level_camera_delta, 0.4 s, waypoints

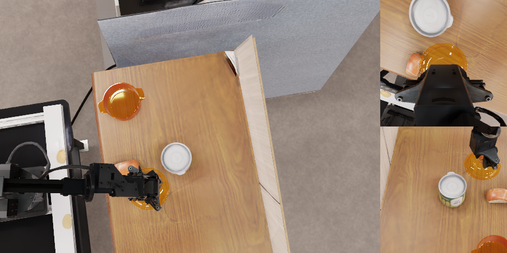R -88 822 14, 1 100 -1, 57 -1 -82, 22. Camera 915, 0 99 17, 100 0 0

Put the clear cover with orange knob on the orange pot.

R448495658501488500478
